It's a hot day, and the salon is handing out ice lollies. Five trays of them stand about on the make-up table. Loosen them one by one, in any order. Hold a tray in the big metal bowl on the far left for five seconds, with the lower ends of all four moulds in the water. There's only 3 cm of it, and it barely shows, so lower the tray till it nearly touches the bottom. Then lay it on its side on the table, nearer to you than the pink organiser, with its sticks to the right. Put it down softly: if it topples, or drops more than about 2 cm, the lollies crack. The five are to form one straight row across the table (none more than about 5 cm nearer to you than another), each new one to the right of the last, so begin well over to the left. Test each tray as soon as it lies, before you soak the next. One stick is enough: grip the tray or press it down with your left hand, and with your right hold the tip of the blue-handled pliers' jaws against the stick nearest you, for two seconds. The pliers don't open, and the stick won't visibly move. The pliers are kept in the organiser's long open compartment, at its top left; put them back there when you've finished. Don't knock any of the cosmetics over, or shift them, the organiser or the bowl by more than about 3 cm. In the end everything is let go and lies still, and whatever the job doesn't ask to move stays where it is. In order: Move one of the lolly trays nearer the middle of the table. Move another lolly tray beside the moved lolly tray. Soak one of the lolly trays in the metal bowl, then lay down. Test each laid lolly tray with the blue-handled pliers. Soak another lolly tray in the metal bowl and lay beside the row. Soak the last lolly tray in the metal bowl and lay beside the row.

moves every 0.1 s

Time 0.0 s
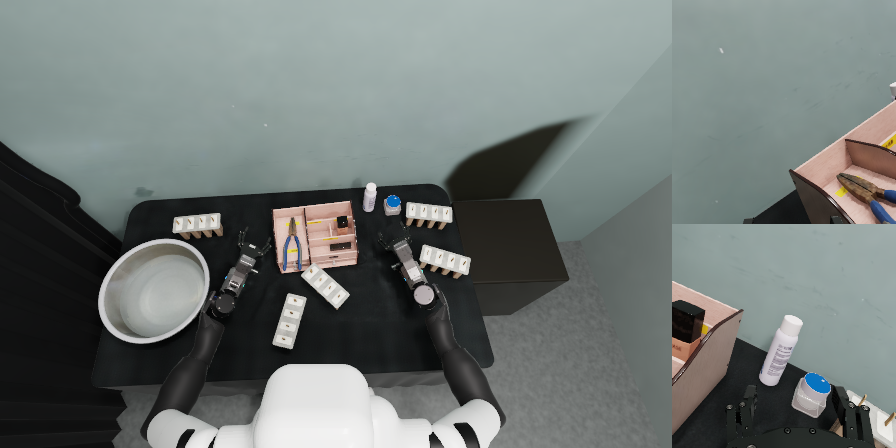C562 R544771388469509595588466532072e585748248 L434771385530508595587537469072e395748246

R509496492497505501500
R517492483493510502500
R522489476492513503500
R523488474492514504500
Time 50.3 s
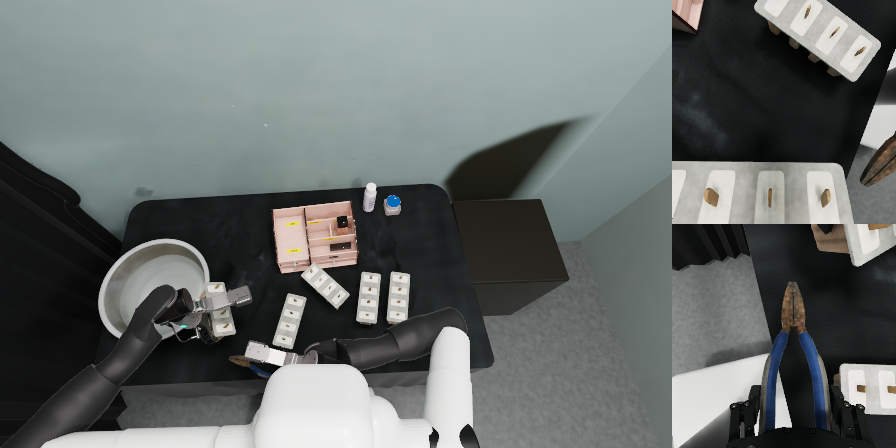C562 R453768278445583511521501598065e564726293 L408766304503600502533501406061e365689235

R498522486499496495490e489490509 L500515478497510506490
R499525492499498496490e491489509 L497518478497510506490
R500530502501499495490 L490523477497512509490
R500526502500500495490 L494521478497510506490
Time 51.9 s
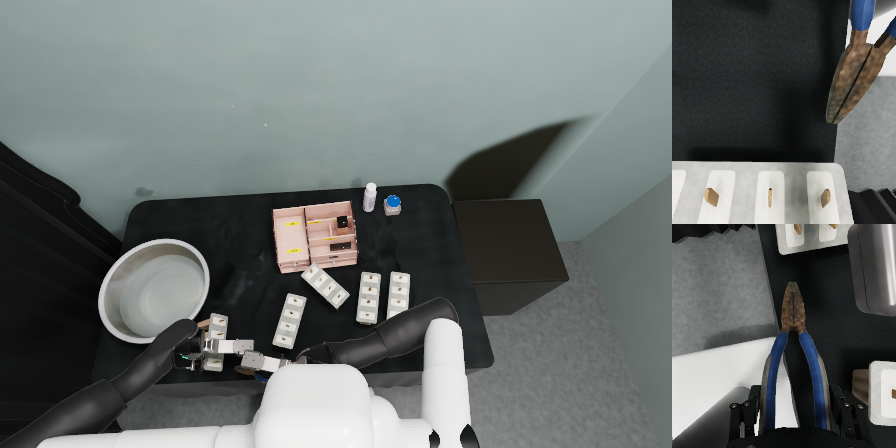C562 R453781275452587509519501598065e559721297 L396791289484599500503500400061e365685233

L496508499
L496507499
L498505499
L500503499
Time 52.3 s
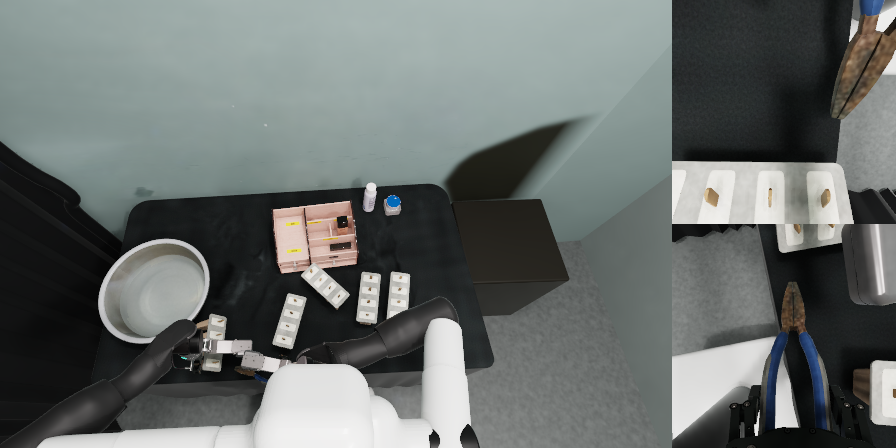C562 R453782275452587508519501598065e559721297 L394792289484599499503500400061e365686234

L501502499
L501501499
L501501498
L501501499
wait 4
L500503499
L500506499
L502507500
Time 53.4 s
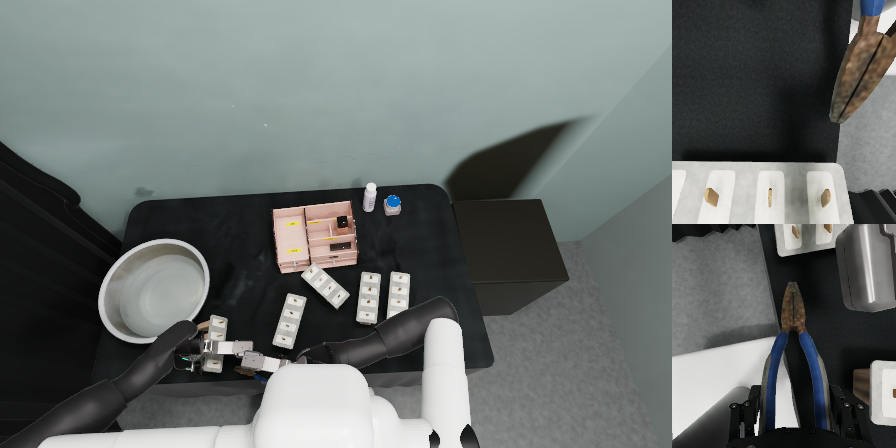C562 R453782275452587508519501598065e559720298 L395794289484599499503500400061e365687234

L503506501
L503504500
L504503500
L505503500
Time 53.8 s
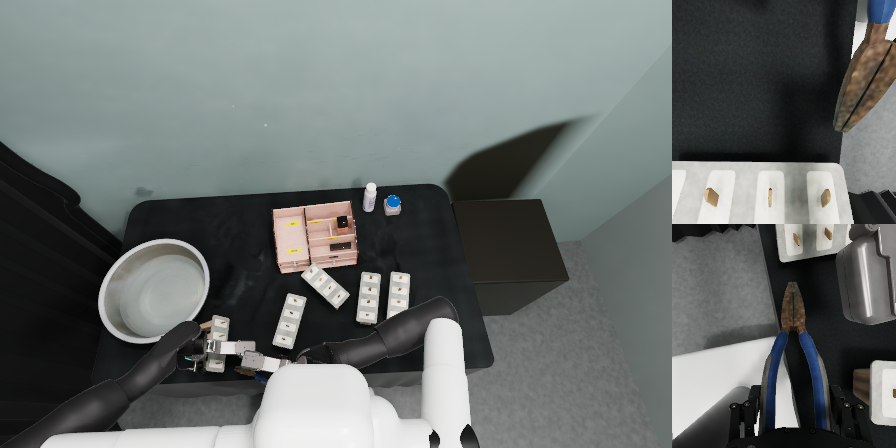C562 R453782275452587508519501598065e559720298 L396796289484599499503500400061e365690234

L506503500
L505504500
L505505500
L504505499
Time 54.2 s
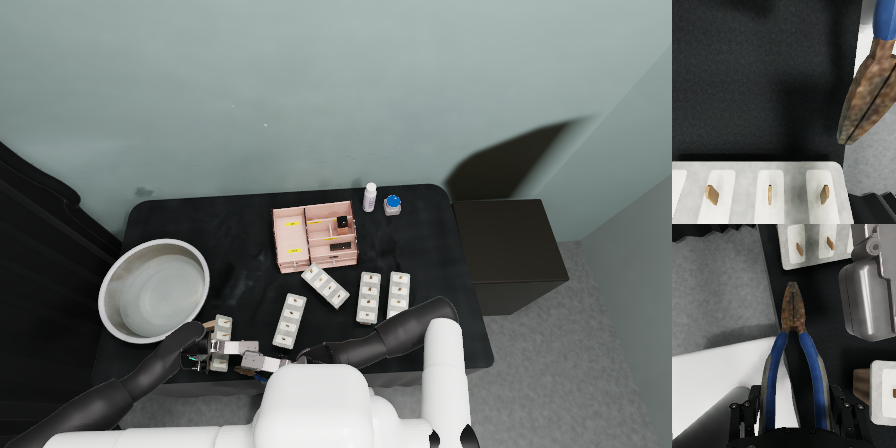C562 R453782275452587508519501598065e559720298 L398797289484599500503501400061e365692235

L502505498
L500504497
L499504497
L499505497
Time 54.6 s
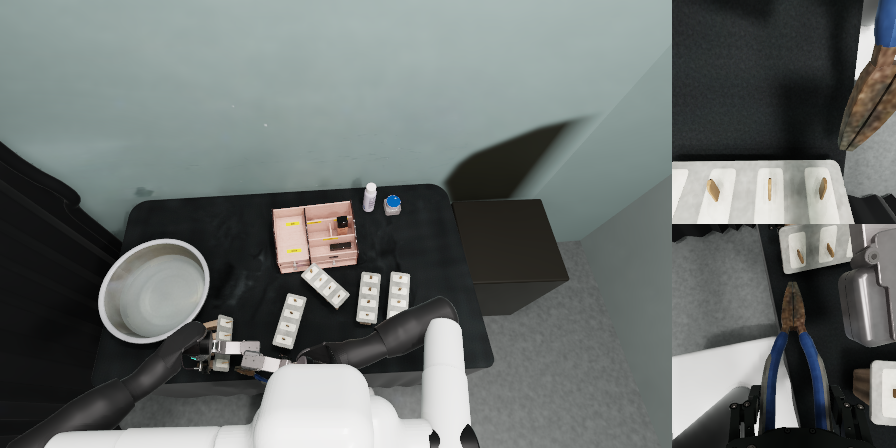C562 R453782275452587508519501598065e559720298 L399798290484599500503501400061e365694235

L499506497
L499505497
L499505498
L499505498
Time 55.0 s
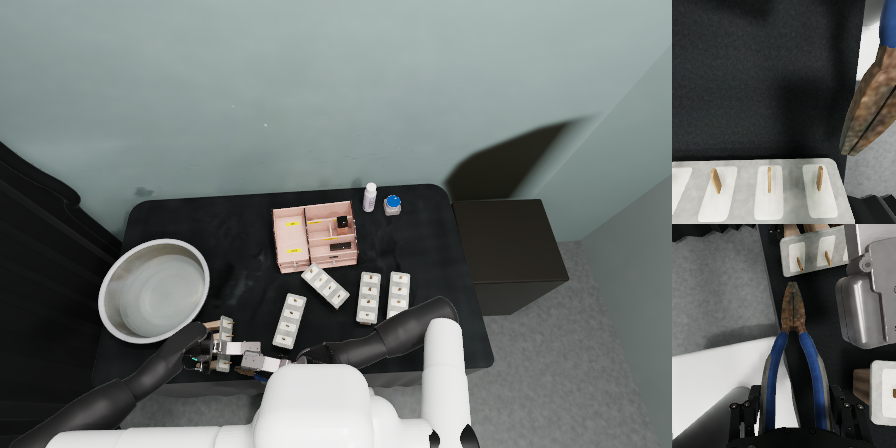C562 R453782275452587508519501598065e559720298 L399799289484599500503500400061e365695235

L499504498
L500504498
L500504498
L500505498
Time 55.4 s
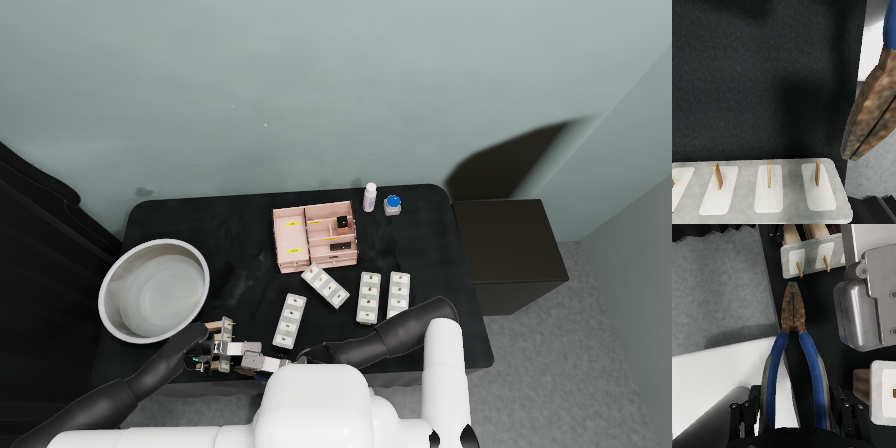C562 R453782275452587508519501598065e559720298 L399800289484599500503500400061e365696236

L499505498
L499505498
L500500500
hold
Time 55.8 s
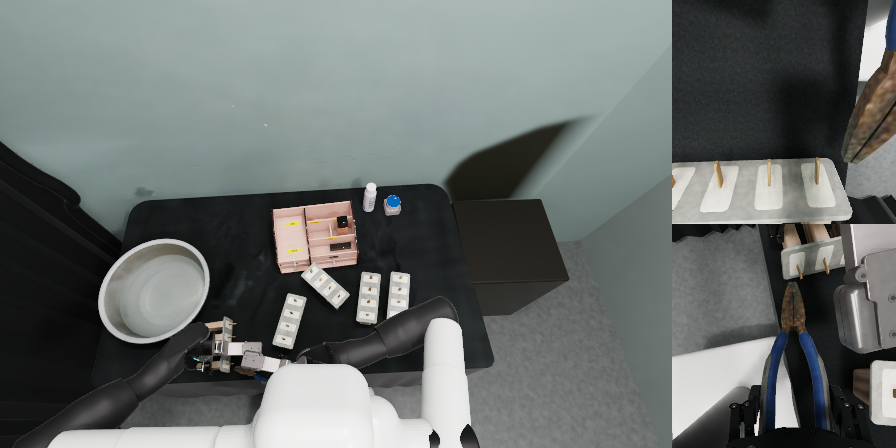C562 R453782275452587508519501598065e559720298 L400800289484599500503500400061e365697236

hold
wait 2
L500502500
hold
hold
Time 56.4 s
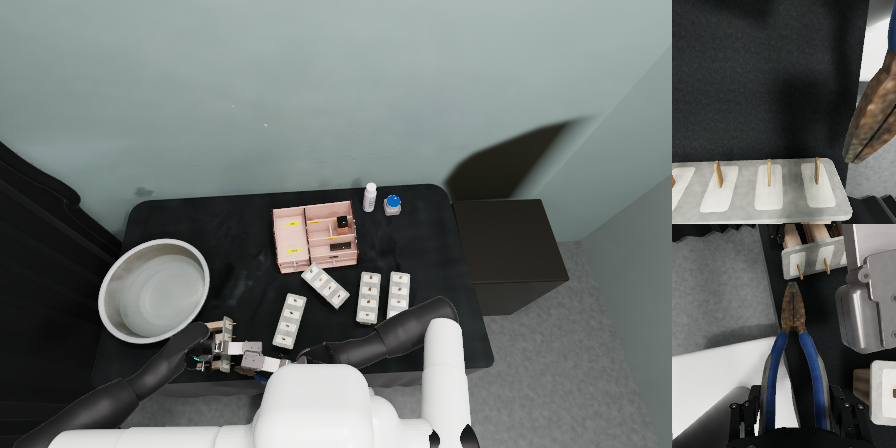C562 R453782275452587508519501598065e559720298 L400801289484599499503500400061e365697236

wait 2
R496501503
R491501506
R489502509
R489501508
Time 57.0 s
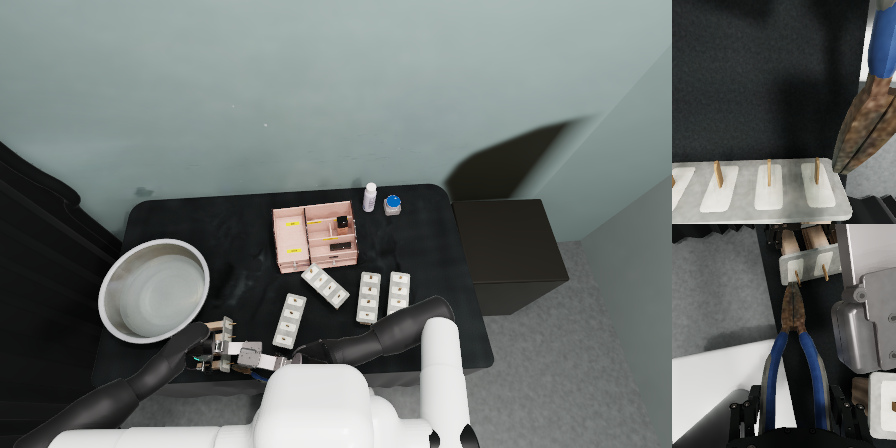C562 R450782277452588508518501598065e556720298 L400801289484599499503500400061e365697236

R491501507
R494501505
R496503504
R497505502
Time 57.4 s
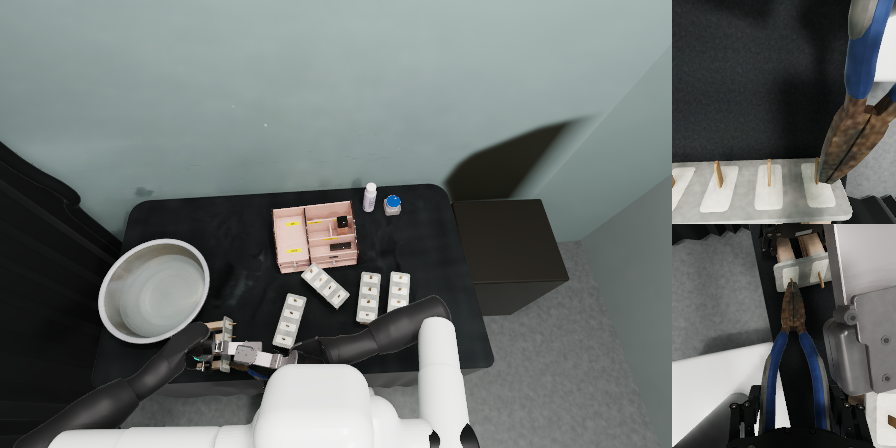C562 R447783279452587509519501598065e555721298 L400801289484599499503500400061e365697236

R499504501
R500505499
R500506500
R501505499
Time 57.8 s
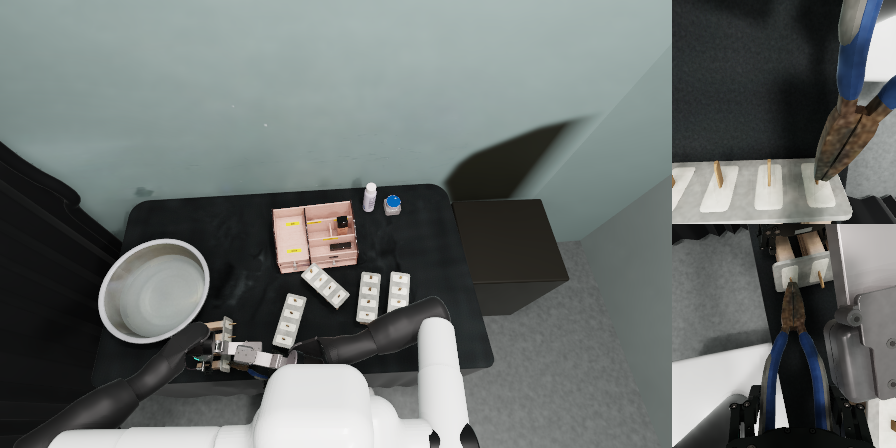C562 R447785279452587509518500598065e554721298 L400801289484599499503500400061e365697236

R501503499
R501502499
R501502499
R501502499
R501502499
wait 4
R500501500500500500508
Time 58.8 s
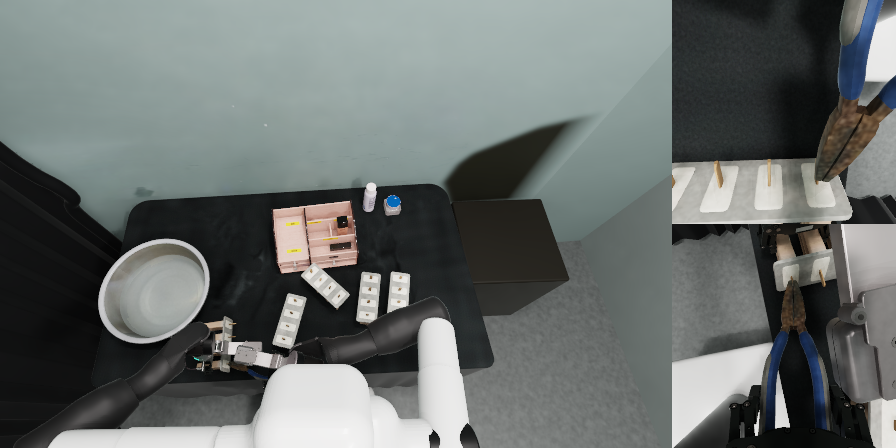C562 R447785279452587508519501598065e554721298 L400801289484599499503500400061e365697236

hold
hold
hold
R500500501
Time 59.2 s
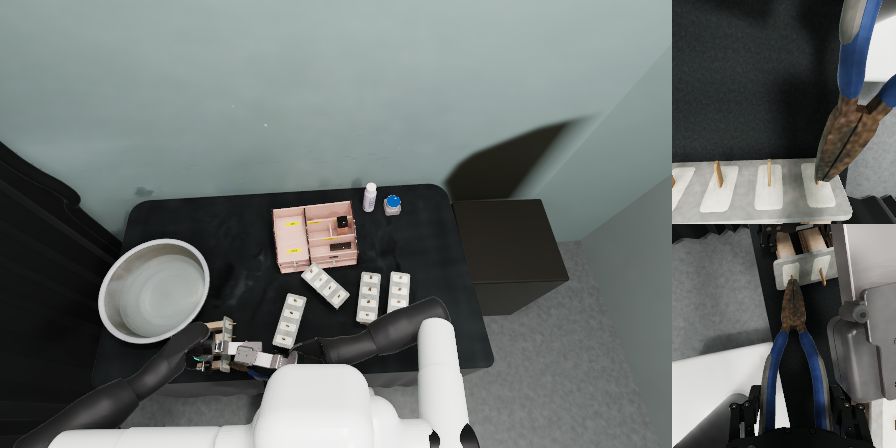C562 R447786279452587508518501598065e554722298 L400801289484599499503500400061e365697236

hold
hold
hold
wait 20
R500500500500500500490 L500501499500500500514
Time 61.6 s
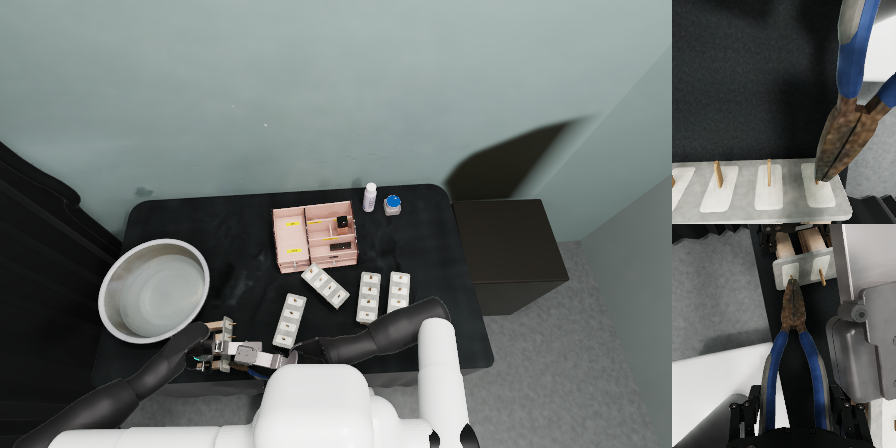C562 R447786279452587508519501598065e554722298 L400801289484599499503500400061e365697236

L500501499500500500512
L500501499500500500510
hold
hold
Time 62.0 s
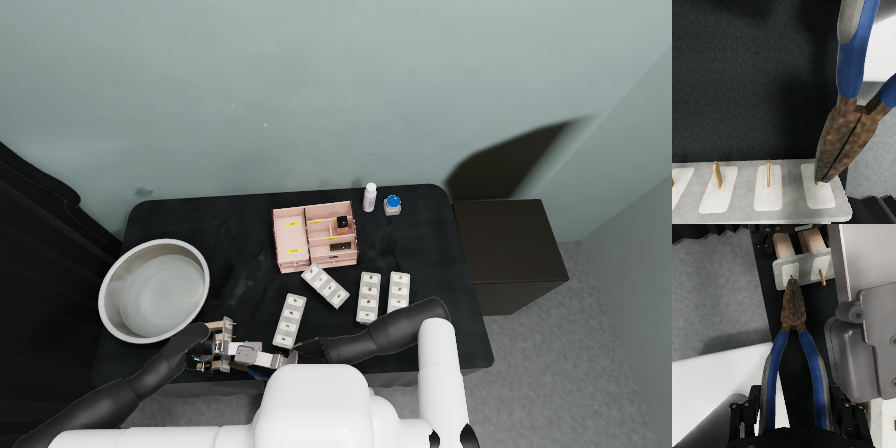C562 R447786279452587508519501598065e555721298 L400801289484599499503500400071e365696236

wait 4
R504494499 L502488500
R508487498 L503476500
R518482501501497501490 L508470507502502496500
R527480504501495501490 L512470510502502493500
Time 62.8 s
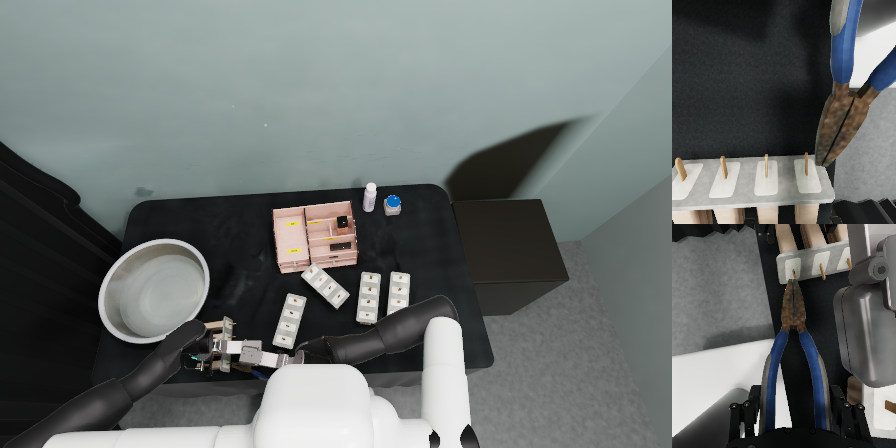C562 R453781278452587507516501599065e560718298 L403793289489599499503499400071e365691235

R526485506500497500490 L509476510502502494500
R525487507501496501490 L511484512501503492500
R530488507501494501490e537474496 L514489513501503489500
R533490508500495501490e538470494 L513490514501502489500
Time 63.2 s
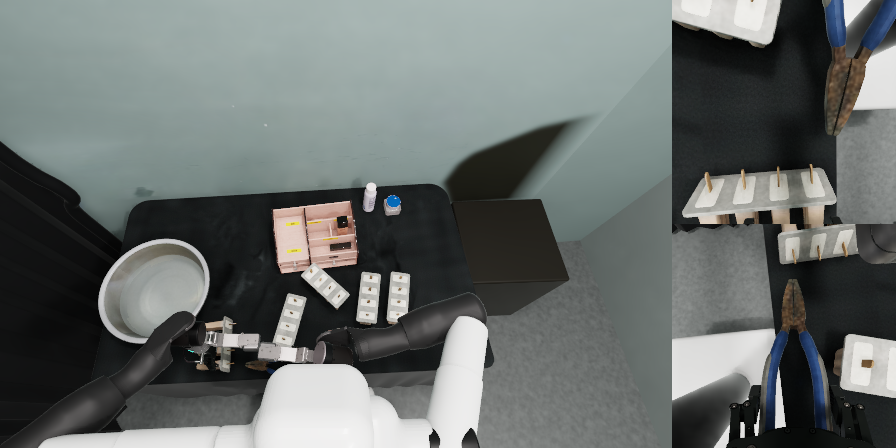C562 R464776280450587503508501600065e574710296 L409787293503600499499499400071e365687234

R534493508501495501490 L512491514501503490500
R536496508501494500490 L514493514501503489500
R535497507500495500490 L515494513501502488500
R534500508500495500490 L515494514501502488500
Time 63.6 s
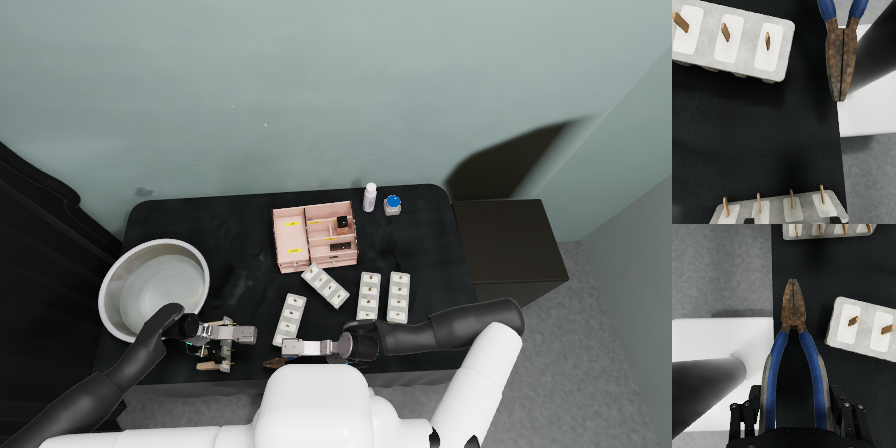C562 R478775283449586499500501600065e589701290 L416784297520598499495500400071e365688234

R535504507500494500490 L517495515500503487500
R532505507500496500490 L516496514500503488500
R531509506500496500490 L516496515500503488500
R532512506500495501490 L519496515500503486500
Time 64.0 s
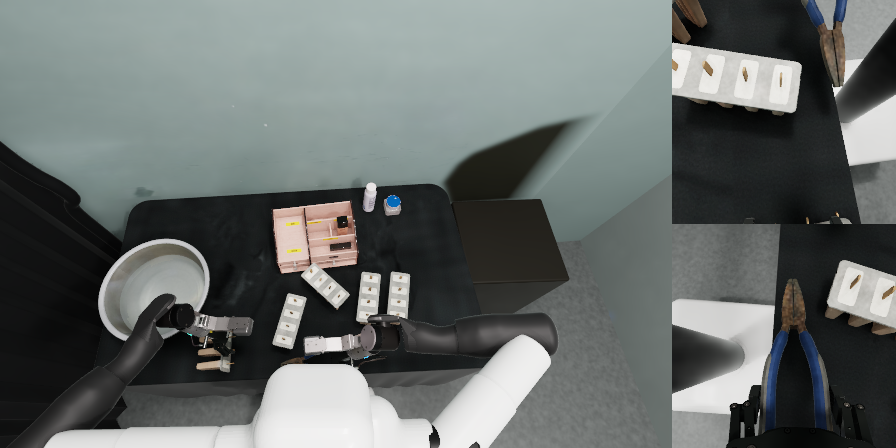C562 R491778285449586495491500600065e600695281 L423783302538593496490500400072e365694237

R526511505499497500490 L516498513500502489500
R526512506500497500490 L515499513499503489500
R528514506500494501490 L520497516499504486500
R525514505499497500490 L516498514500502489500
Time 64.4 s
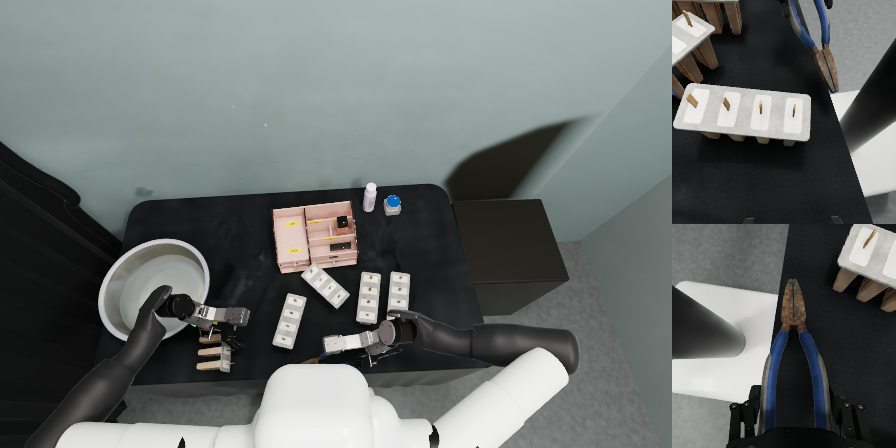C562 R502783287449585491484500599065e606692273 L430782306553584492486500401072e366704241

R512506503 L518498515499502487500
R502501500 L523498517498504484500
L523499519498503484500e510524522
L520499515498503486500e509516521
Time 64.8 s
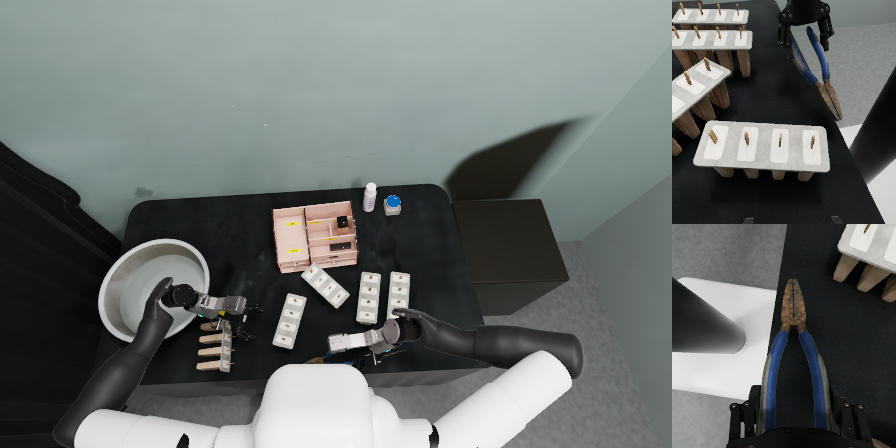C562 R504784287449585491484501599065e607692272 L439782312569571486481500402072e370714247

L514499512499503490500
L509499508500501494500
L507499507499501495500
L508499506499501494500e504501513
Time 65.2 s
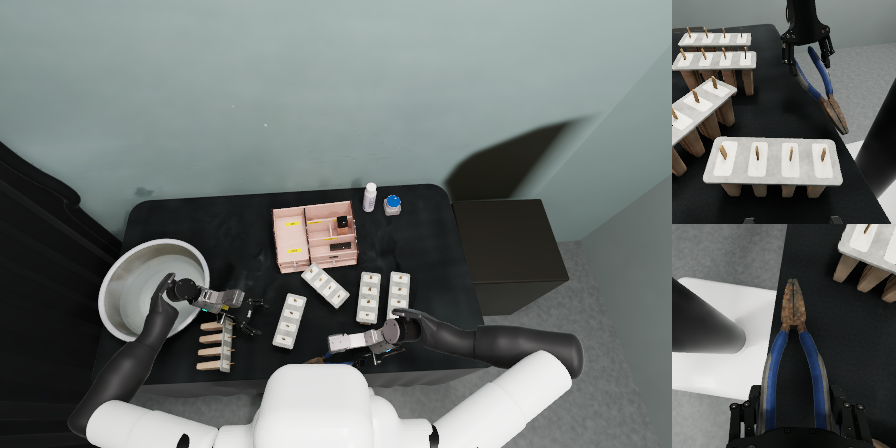C562 R504784287449585491484501599065e607692272 L443781315576563483479500402072e372718252

L509499507499501494500e503498513
L505500505499502497500
L506499506500502496500
L506499505500501495500
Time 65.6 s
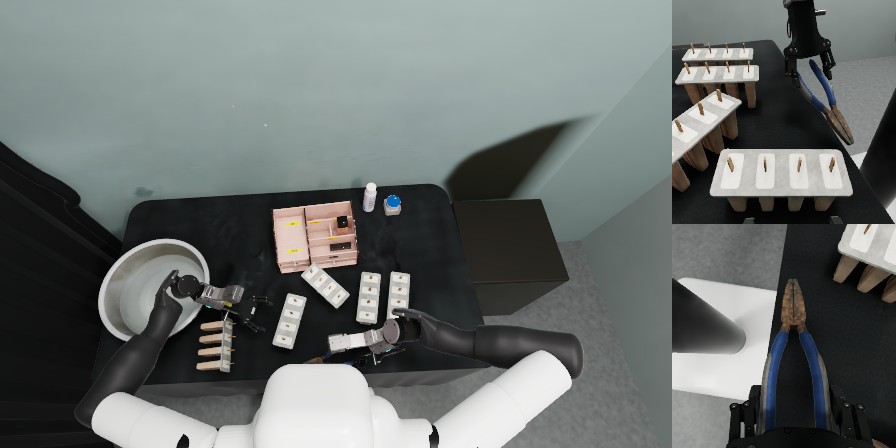C562 R504784287449585491484501599065e607692272 L446781316580557481477500403072e374718256

L506500505499501496500e503498511
L504500504e501493510
L501500503
hold
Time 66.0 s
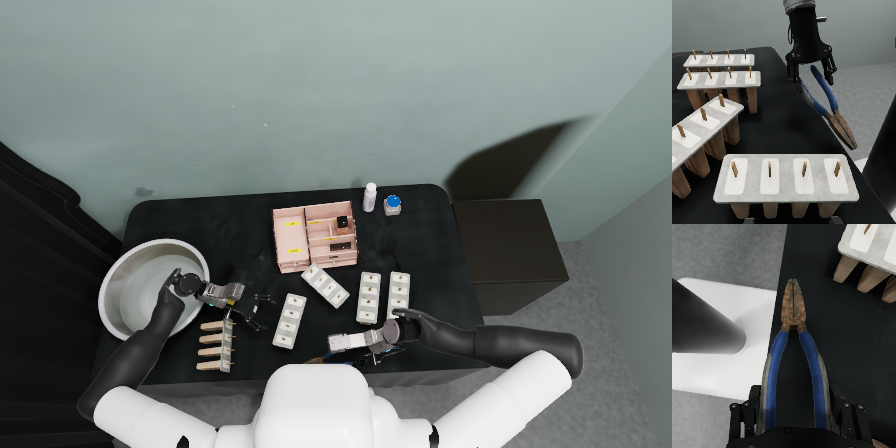C562 R504784287449585491484501599065e607692272 L447782317581555480476500403072e375718259

hold
hold
L505508500
L511517499500501499500
L516521496
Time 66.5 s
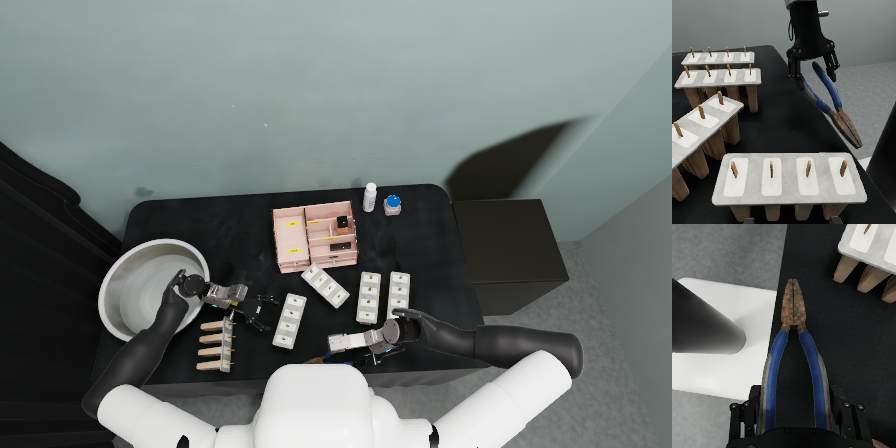C562 R504784287449585491484501599065e607692272 L450785317581555480476500403072e376719260

L517518496e505502508
L514512496e502497507
L511509496
L511506497
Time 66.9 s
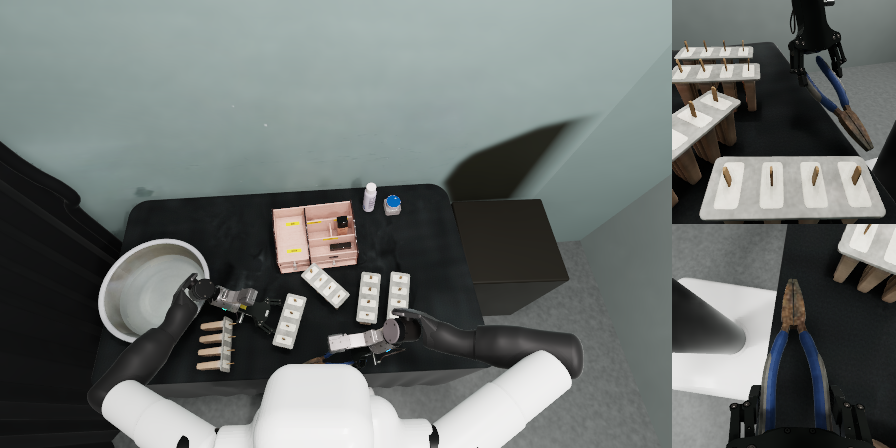C562 R504784287449585491484501599065e607692272 L455790316581554480476500403072e377720262

L510506497
L507505497
L507504497e500496505
L507504497e500495505
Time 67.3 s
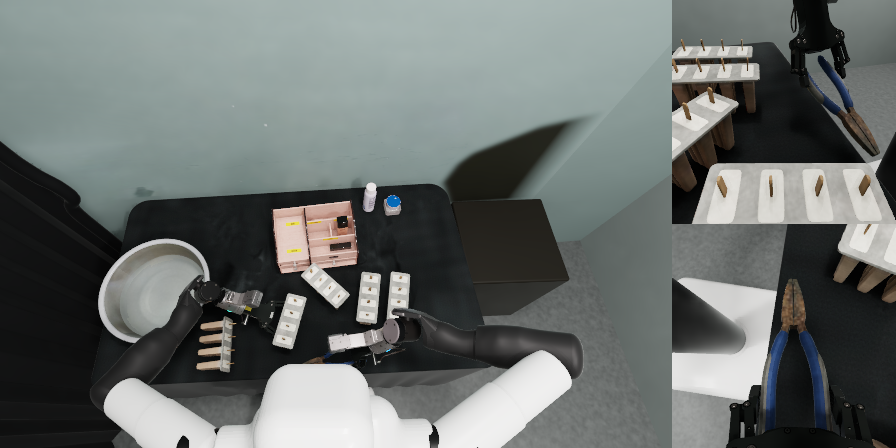C562 R504784287449585491484501599065e607692272 L458792316582554480476500403072e378721263

L505504498
L505503498
L505503498
L503502498
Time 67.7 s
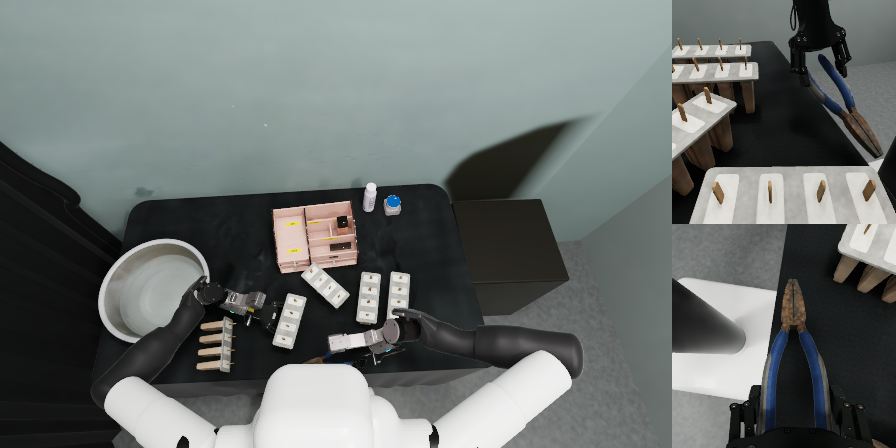C562 R504784287449585491484501599065e607692272 L460794315581554480476500403072e378720264

L502501499
L501500499500500500460
L501500499500500500460
L500501499500501500460
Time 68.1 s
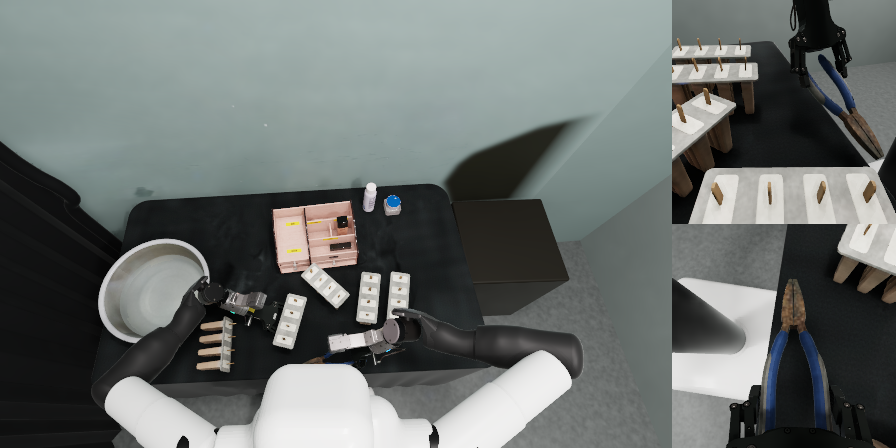C562 R504784287449585491484501599065e607692272 L460794315581554479475500403062e378721264

L500501499500501500460
L500500500500500501460
hold
hold
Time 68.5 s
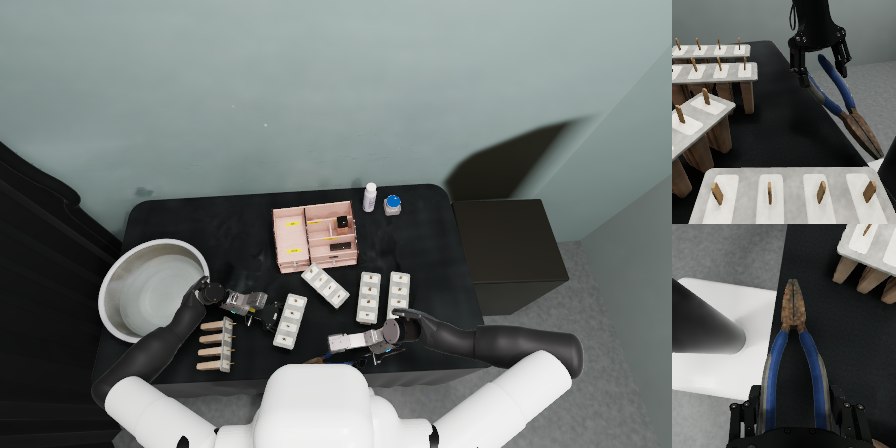C562 R504784287449585491484501599065e607692272 L461794315581555479475500403062e378720264

hold
hold
L498490500
L498480500
L485467508501492499490
